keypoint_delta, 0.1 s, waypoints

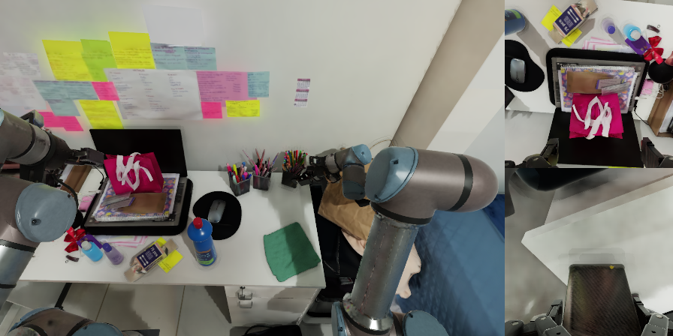R 208 880 743, -65 71 28, -40 0 -92, 76. L -426 514 458, -3 87 50, -100 1 -8, 88. Camera 947, 2 75 66, 100 -2 0

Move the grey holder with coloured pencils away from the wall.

R484459429518509482530509566
